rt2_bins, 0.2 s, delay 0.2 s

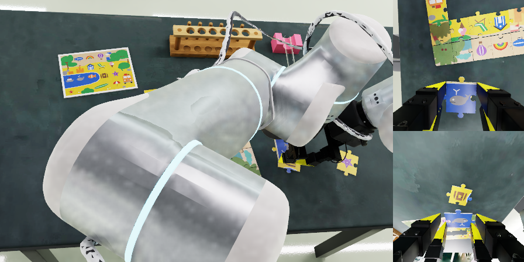R 537 -176 71, 0 50 -86, -100 0 0, 66. L 536 -141 67, 0 0 -100, 100 2 0, 53. Camera 145 206 850, 48 -16 -86, -7 -99 15

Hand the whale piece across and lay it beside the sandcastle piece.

0 133 110 130 128 128 128 53 131 132 128 127 128 109 117
